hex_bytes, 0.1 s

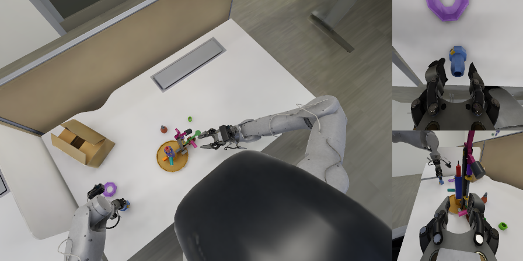R 21 840 208, -97 -9 -24, -25 0 97, 42. L -352 942 -75, 0 100 0, 76 0 65, 50. Camera 1007, 0 95 30, 100 0 0

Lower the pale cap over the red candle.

800800800800800800A4A8017FD81580080080095B
